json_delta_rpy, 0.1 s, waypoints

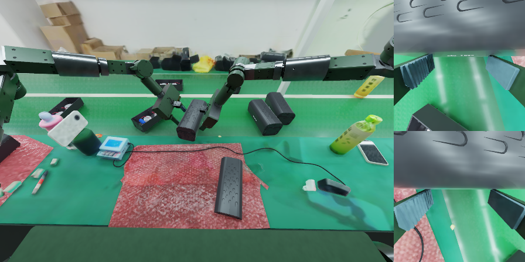R 643 -30 89, 33 30 -90, 93 -28 24, 86. L 674 87 89, 8 -51 -86, -94 24 -23, 86. Base. Head 0 46. Camera 139 -1 527, 70 1 -71, 2 -100 -1

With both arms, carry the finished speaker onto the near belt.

{"right": {"position": {"x": 66.3, "y": -2.4, "z": -3.7}, "rotation": {"roll": 2.5, "pitch": -0.9, "yaw": 9.5}}, "left": {"position": {"x": 48.0, "y": 1.3, "z": -3.6}, "rotation": {"roll": 0.2, "pitch": -0.1, "yaw": 8.7}}, "base": {"forward": 0.0, "left": -0.1, "turn_left": 0.0}, "head": {"pan": 0.0, "tilt": -0.9}}
